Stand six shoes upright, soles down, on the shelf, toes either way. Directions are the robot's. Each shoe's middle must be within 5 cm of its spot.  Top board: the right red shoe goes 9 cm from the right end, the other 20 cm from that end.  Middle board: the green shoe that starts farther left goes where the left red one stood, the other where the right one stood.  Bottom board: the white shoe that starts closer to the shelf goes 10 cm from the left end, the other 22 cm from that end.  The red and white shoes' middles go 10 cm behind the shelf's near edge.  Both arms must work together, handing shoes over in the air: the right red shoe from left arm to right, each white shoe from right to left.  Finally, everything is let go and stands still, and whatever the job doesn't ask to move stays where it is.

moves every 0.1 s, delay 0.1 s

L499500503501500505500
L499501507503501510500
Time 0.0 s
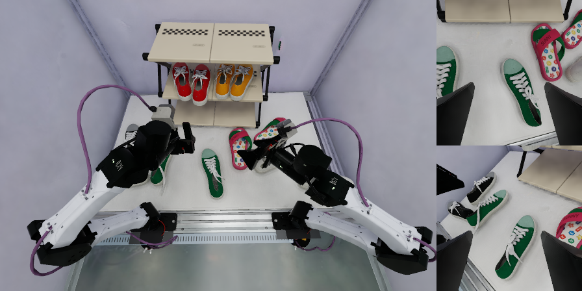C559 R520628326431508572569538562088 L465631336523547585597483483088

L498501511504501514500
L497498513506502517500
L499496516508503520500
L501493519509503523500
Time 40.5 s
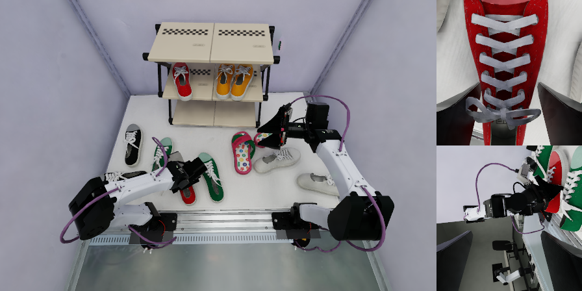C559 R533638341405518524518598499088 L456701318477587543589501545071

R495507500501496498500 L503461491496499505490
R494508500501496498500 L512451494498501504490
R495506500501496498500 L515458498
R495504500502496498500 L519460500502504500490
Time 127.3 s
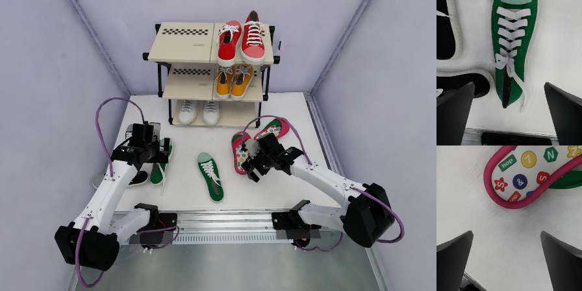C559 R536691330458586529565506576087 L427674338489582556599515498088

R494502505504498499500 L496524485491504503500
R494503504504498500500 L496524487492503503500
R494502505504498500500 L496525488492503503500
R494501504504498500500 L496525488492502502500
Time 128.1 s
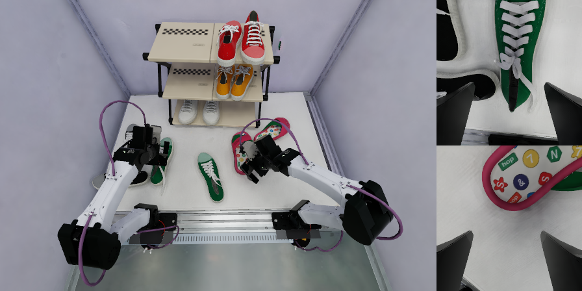C559 R536694329460587529564503577087 L425678338487583554598519494088

R494497504503499502500 L501518486493501500500
R495497504503499502500 L501515487493501500500
R496497503 L501510490495501500500
R498498502 L501505494497501500500
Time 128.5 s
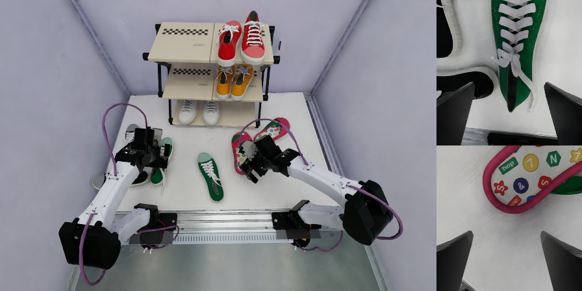C559 R535693330459586531563502578087 L424681336487585551598519493088

L501503495
L500502496
L500500498
L500500499
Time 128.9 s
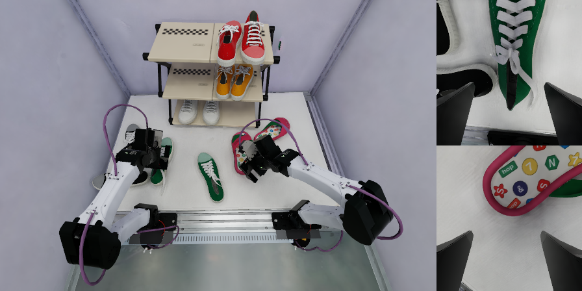C559 R534693331458585531563502578087 L424682335488586549598519492088

hold
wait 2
R496506506501500501500 L501505507502501500500
R492513512503501502500 L501510515504503500500
R491520515 L501517518503503500500
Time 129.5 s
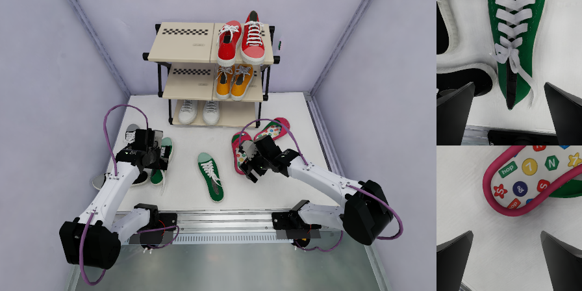C559 R534694331458585532563502578087 L425684334488586549598519491088

R491526516 L500520521504503499500
R492526515499501500500 L499520523504501499500
R493525514499501499500 L497519524505500499500
R493517514 L497517525505500500500
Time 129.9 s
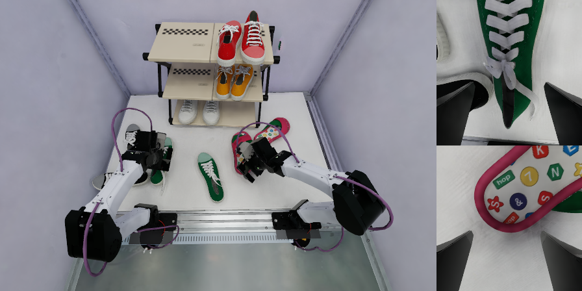C559 R532702334459586531563502578087 L425692337489587547598518488088

R494509514 L497516524505500500500
R495502512 L497510521505499500500
R494499514 L497508519505499499500
R493497515 L497506517505499499500
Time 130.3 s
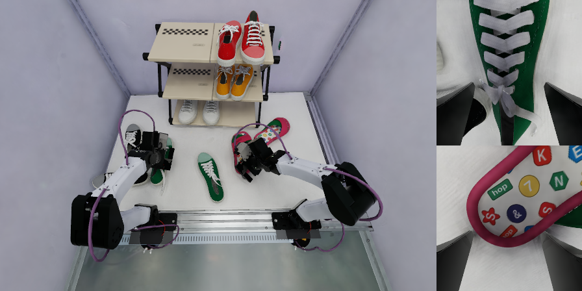C559 R531705335459586530563502578087 L424697341489587548597519488088

R493497515 L497505514504499499500
R492495516 L497506512503499500500
R492495516 L497505512503499500500
R492495516 L497505511503499500500
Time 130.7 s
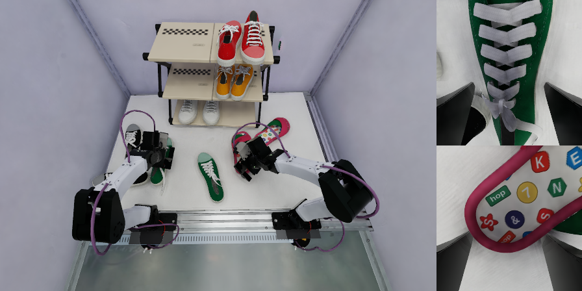C559 R530706337460586530563502578087 L424699343490587548597519488088

R492495517 L497506510
R492495517 L496506508502499500500
R492495517 L496506508
R493495515 L497504507
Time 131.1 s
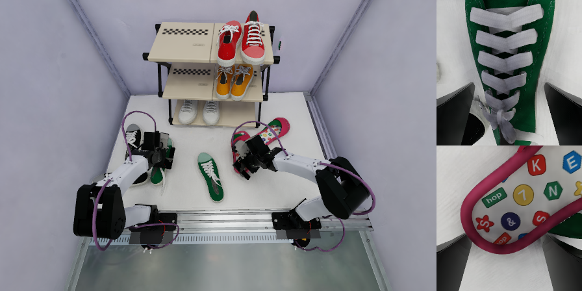C559 R529706339460587530563502578087 L424701344489587548597519488088

R495495513 L498501507
R496495512 L498499507502499499460
R496495512 L498499506502499499460
R496495512 L498499506502499499460
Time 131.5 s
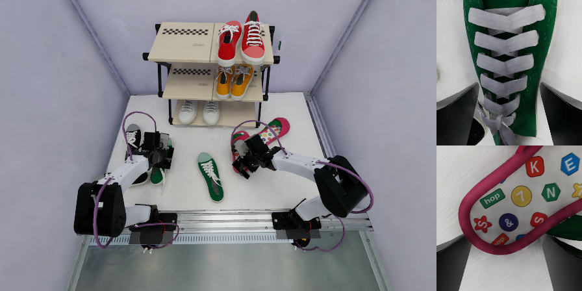C559 R529706339460587530562502578087 L424702344489587548597519487077

R496495512 L498499506502499499460
R496496510 L498499506502499500460
R497497506 L498499506
R498498503 L498499506
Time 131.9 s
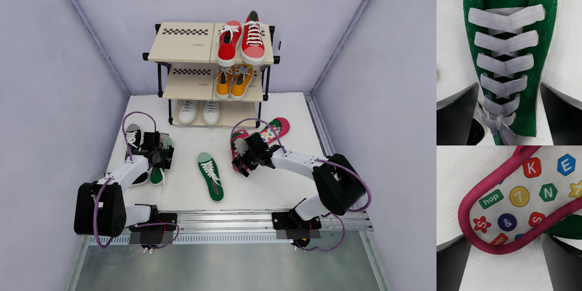C559 R528705342460586531563501577087 L424702344490587548598518487077

R499499502 L498499506
R499499502 L498499506
L498499506
L498499506
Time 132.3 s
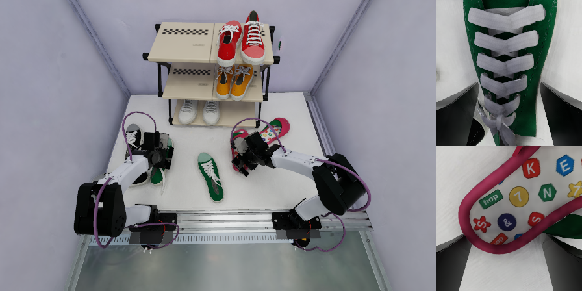C559 R528705342460586532563501577087 L424702344490587548598518487077

L498499506
L498499506
L498499506
L498499506
L498499506
L498499506
L498499506
R507491487496499498500 L499488501500496500490
R515482475493499496500 L499477496498494501490
R516468470492498497500 L507463495497495501490
R515456468492498498500 L516450497498496501490
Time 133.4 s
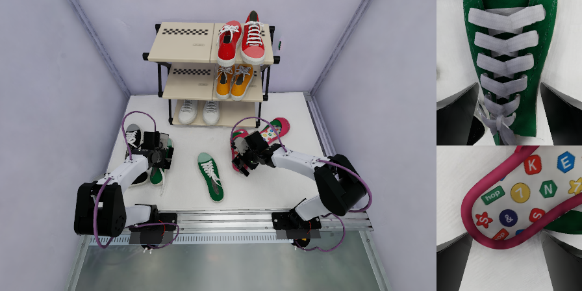C559 R529702341460587530563502578087 L424701342490589545598518488077

R512448472490498502500 L526436505504502500490
R511447474486499505500 L535429510508508499490
R511455475480501508500 L535434508509514498490
R510461474477502511500 L535441505509518497490
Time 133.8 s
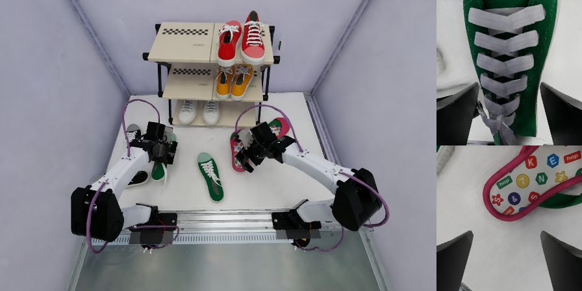C559 R530685339455585528563508577087 L432687344493589545597517481077

R506470472474502512500 L534452501508522496490
R503475470472502513500 L534457499507526495490
R498480470471502513500 L535460499508529495490
R496482470470502514500 L535460499509530494490
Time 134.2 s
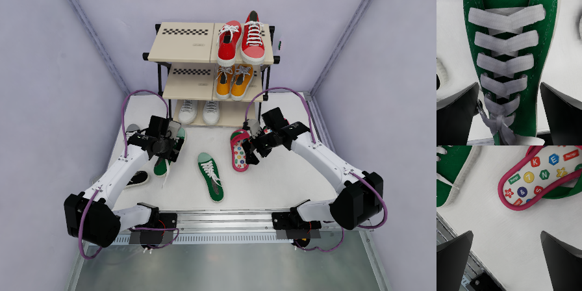C559 R531672338443581516563530572087 L442677343507588547591514460077

R495481470469503514500 L535462496510531494490
R494479471469503515500 L535463494510532493490
R492478472469503515500 L534465492510532493490
R491478472469503515500 L534465491510532492490
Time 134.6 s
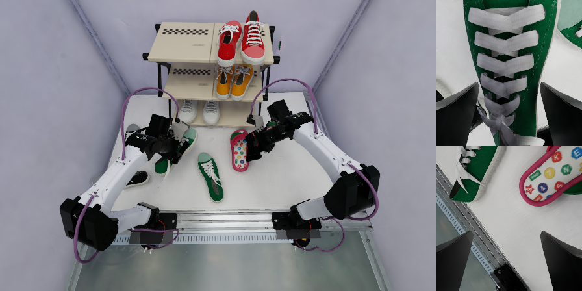C559 R530666336433574502560552561087 L449672341523586544577511437077

R491477472469503516500 L534466490511532492490
R491476474469504516500 L534466488511532491490
R491475475470504516500 L534466488511531491490
R490475477470504516500 L534465487511531491490
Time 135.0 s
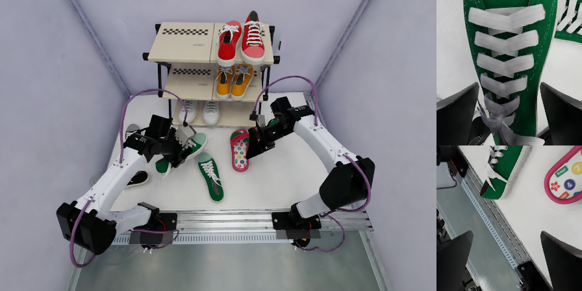C559 R528662334425565492554569549087 L455670338536585539561510421077

R489475478470504515500 L534465487510531491490
R489474480470504515500 L533466486510531490490
R487473481470504516500 L533467485510531490490
R486472482470504516500 L533469484509530490490
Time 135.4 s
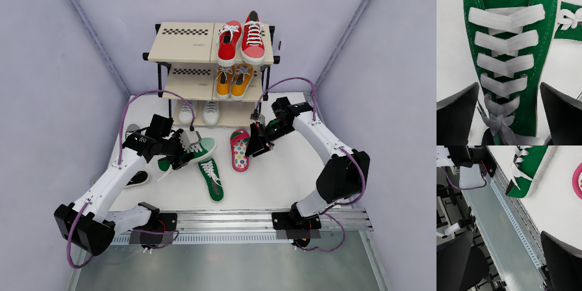C559 R526658332417553483546583532087 L461666334549582531539511409077

R488477484475503513500 L527471487508523491490
R487479486476503512500 L524473489507519491490
R486481487478503510500 L520475492506516492490
R485483487479502509500 L519477492505514493490
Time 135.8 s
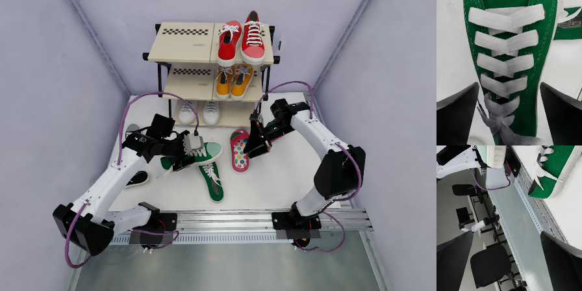C559 R523653331411540479537591517087 L466664331557579524522514403077

R486488488481502507500 L519477493504513493490
R486492487483500506500 L518478494504511493490
R487495486484500505500 L517479494503510493490
R487497486485499504500 L516480494504509493490
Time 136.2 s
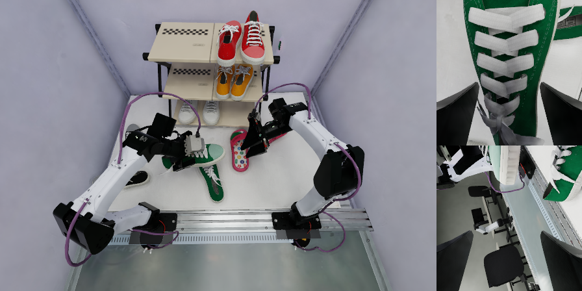C559 R519650331408533478532594509087 L467663330559578520514514402077

R488498485486499504500 L516479494504509493490
R490497486487499503500 L515480494503508493490
R494498486488499503500 L514480495503507493490
R497497487490499502500 L514480496503506493490
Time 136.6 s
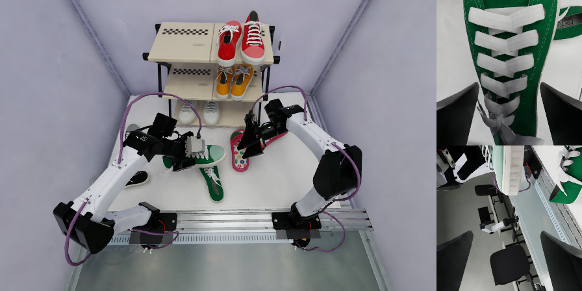C559 R516650331408530476530595505087 L468663330560578518510515402077

R498497486490499502500 L513480496503506493490
R499497486490499502500 L513481496503505493490
R499498485490499502500 L513481496503505493490
R499497487492499501500 L511483497503504494490
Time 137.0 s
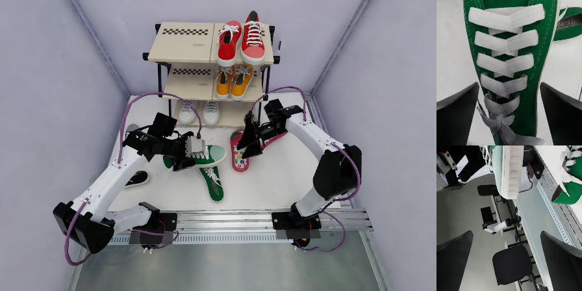C559 R516651330407529476529596502087 L469661329561577517509515402077

R499496490495499501500 L507487497502503496490
R500494494 L503492498501501497490
R501496496 L501496499
R501498497
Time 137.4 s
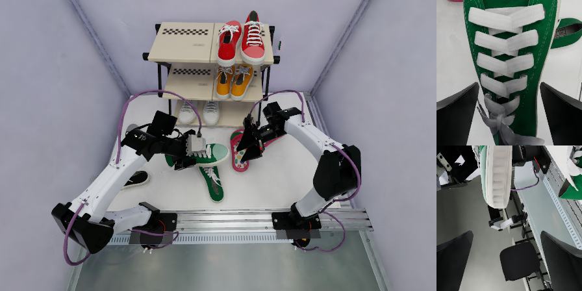C559 R515650327407526473528596497087 L472658329566574516506516402077

hold
hold
hold
L499502500
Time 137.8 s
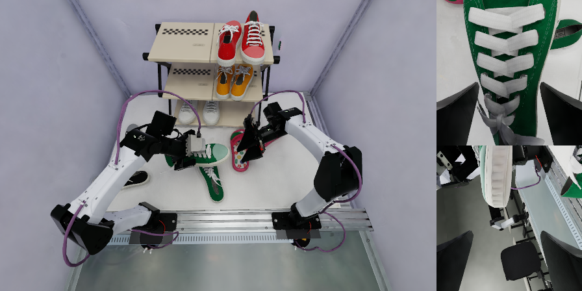C559 R515649327407526473528596497087 L472657329566573517506517402077

L499502500
L499502500
L499502501
L499502501
L499502500
R492500506501501496500 L499502500
R484499510501501493500
R476497514503500492500 L499502500
R472494518506500493500
R470496520508500495500
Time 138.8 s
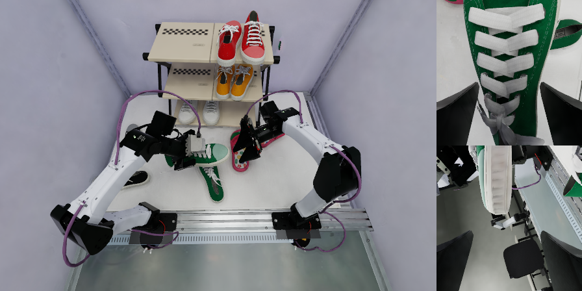C559 R511648326409529471532595496087 L472657329566573517506517402077

R470502519506501496500
R472508517504502497500
R473508516504503498500
R477509513504502498500
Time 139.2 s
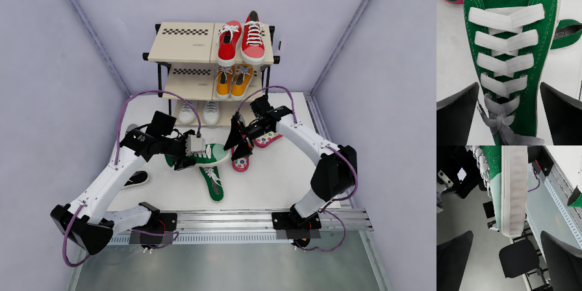C559 R503647328410532470534594499087 L472657329566573517506517402077

R480512509503501498500
R486513508502501497500
R491513509501502497500
R494512510501502498460
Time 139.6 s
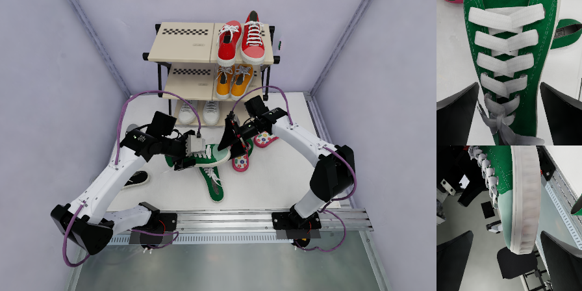C559 R499647328410533470534594501087 L472658329566573517506517402077

R496511510501502498460
R496511509502502498460
R496509509502501499460
R496507508502501499460
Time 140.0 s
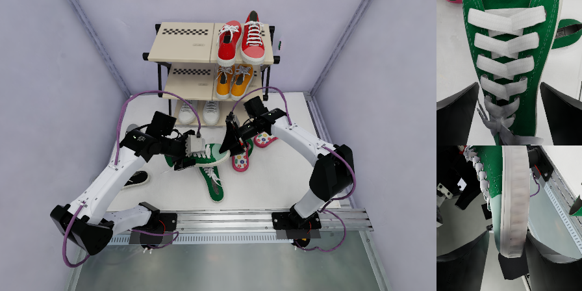C559 R499649328411534471536593499037 L472657329566573517507517402077

R497503507503501500464
R497502506502501500464
R498501505502501500464 L502500499
R498501504 L502500499499501500514
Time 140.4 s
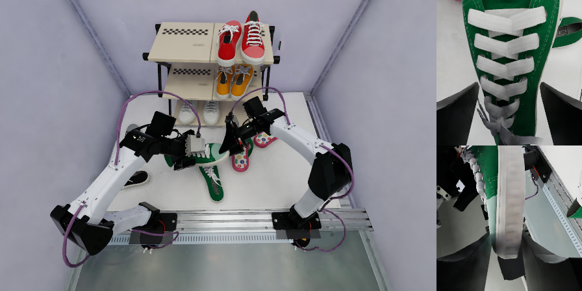C559 R498650329411534471535594500037 L471658329565574518507518402077

R499501504 L503499498499501499512
R499500503 L503499498499502499511
R500495499
R501487494500498504490 L498502500
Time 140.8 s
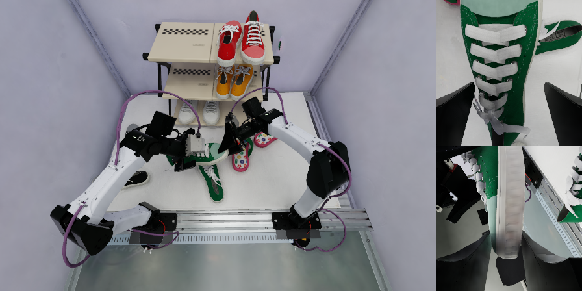C559 R497654332412539474540592500037 L472657329567572517506517402087

R502485493500497505490 L497502501
R502485493500497505490 L497502501
R502485493500497505490 L488494492497501503500
R502486493500497505490 L479486483495503504500
R502487494500498504490 L480486483495503504500
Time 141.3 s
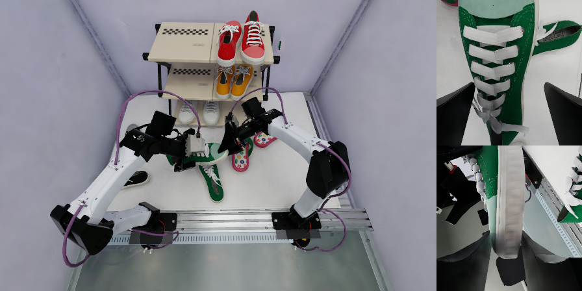C559 R497654332411538474540592500037 L472656328567573516505517402087

R501489495501498503490 L476481483495502503500
R501493497 L475478483495502502500
R500497499 L478480486495501501500
R498499504501501500490 L485476497498500499500
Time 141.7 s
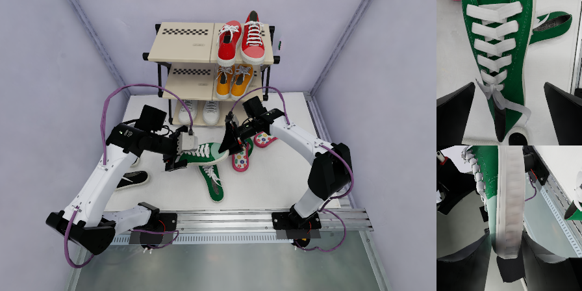C559 R498650330411535472536593501037 L465646326566574516504517402087

R496500507501503500490 L490476504498498497500
R495499508501504500490 L493476511499496496500
R492497509501506501490 L502477519499495493500
R490497509502508501490 L511481523496495491500
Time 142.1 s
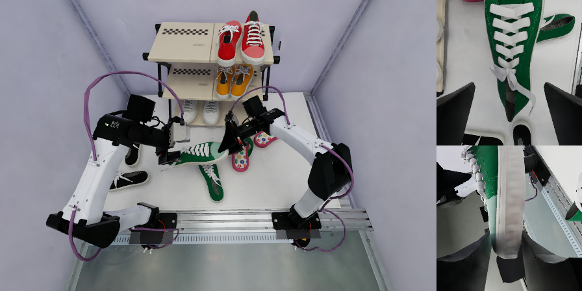C559 R497649331410534473535594501037 L463638330568571519508519402087

R489497508502510501490 L518483529494494489500
R491503506501508499490 L514488523494494491500
R488506508500511498490 L514481522495491489500
R485508512501515497490 L514472521496488486500
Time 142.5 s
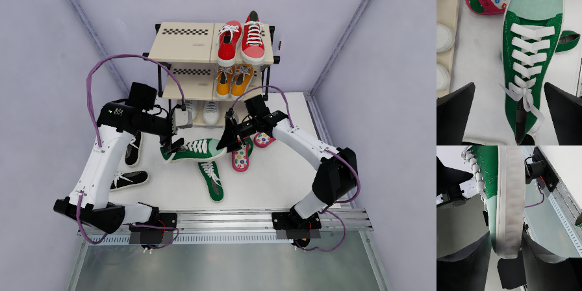C559 R495644330407530477531595501037 L468635337572567519512514402087

R485510513501516497490 L513469522497488486500
R481506513502520497490 L511465521496485483500
R478501515503524499490 L508462518495483481500
R475501515504527499490 L504457514495481479500
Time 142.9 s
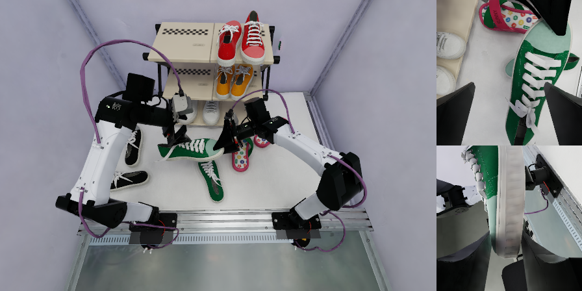C559 R492644329406531485532595496037 L472625342578557526525510404087

R473499516504530500490 L501452510497480478500
R472497520505532501490 L497449505498480477500
R473496524505533502490 L494447501500480477500
R474495526506535503490 L490450500499481476500
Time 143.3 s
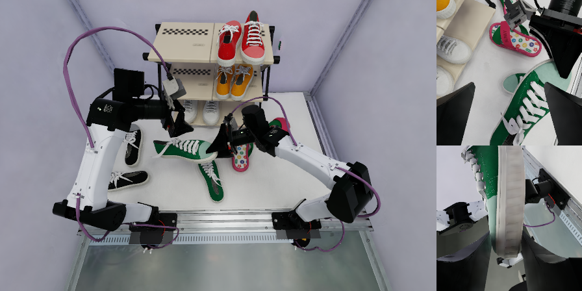C559 R486643326405532498532594493037 L472615345581545537541502409087

R475493528507535504490 L488457501498481476500
R476491529507536505490 L485466503496481477500
R477488529508537506490 L484470505495481477500
R478485531508538507490 L482470506495480477500
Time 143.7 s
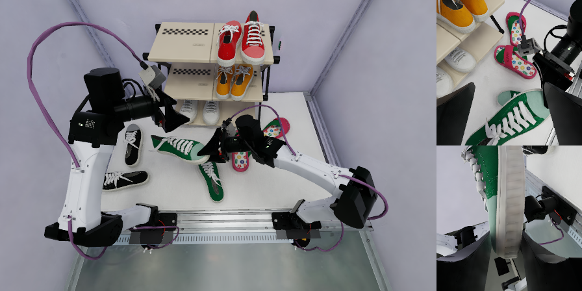C559 R479644324407534516533594488037 L469603343581528552555492417087

R479483530509538508490 L480470506496480477500
R481480531509538509490 L478471507496479477500
R482477532510538510490 L476472509496478477500
R483475532510539511490 L474473510496477476500
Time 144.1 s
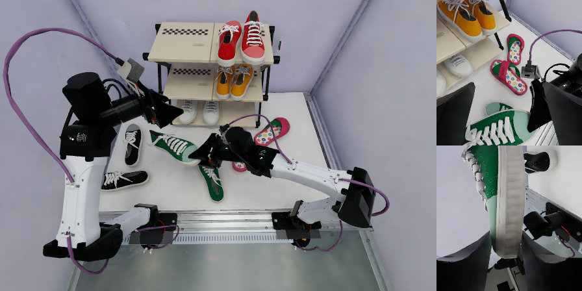C559 R471644321413535535532594485037 L464594342575513564565475429087

R483473533510539512490 L473474511496477476500
R482471533510540513490 L472475511496477476500
R481469534510540514490 L471475511497476476500
R482466534511540514490 L469476511497476476500
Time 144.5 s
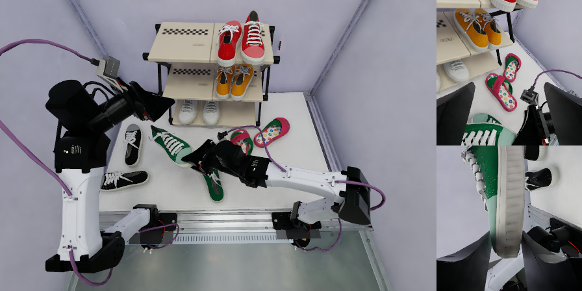C559 R466644319420534550530594485037 L459587343566503575569460440087

R484464532511540515490 L468477511497476476500
R486464531511540516490 L466477511497475475500
R488466529510540516490 L466478511497476475500
R489468526509540515490 L465479511498476475500
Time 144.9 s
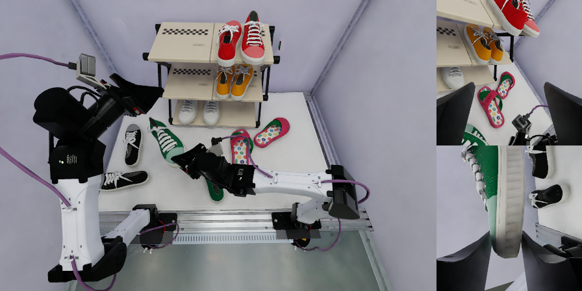C559 R457640319431527568525596487037 L452580343550492586568443455087

R491471524509539515490 L464479510498476476500
R492473523508539514490 L464478509499476476500
R494477522508538513490 L464477507499476477500
R496480523508539513490 L463474505500476477500
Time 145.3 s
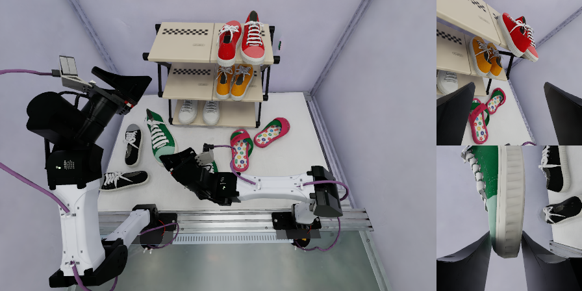C559 R449636318441520578518598488037 L446576345535489593563430467087

R501485523508539511490 L464472502501477477500
R508490522506534509490 L471480502501482482500
R510492522506532508490 L475486502500484484500
R511494522505530507490 L478489502500487487500
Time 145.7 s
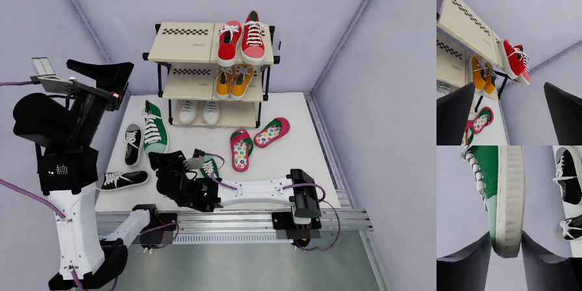C559 R442632319455513588510599490037 L439569344516483597554419477087

R509494521505529507490 L480489501500488489500
R511498518504525505490 L484491501501490491500
R514503517504523503490 L486494503500491493500
R515504518504522503490 L487496504500492494500
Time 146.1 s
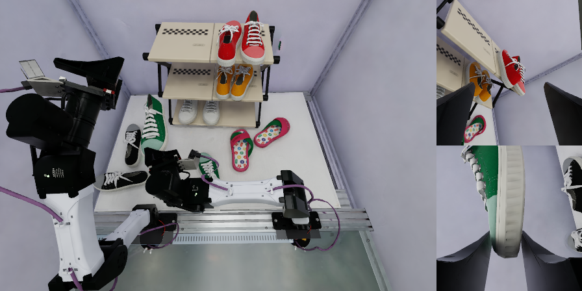C559 R440629321463511592505599491037 L436566344510482598550416479087

R514502520504522504490 L488495503500493494500
R513503521504521504490 L488494502500493494500
R514503521504521504490 L489494502500493494500
R516504519504520503490 L490495502501493495500
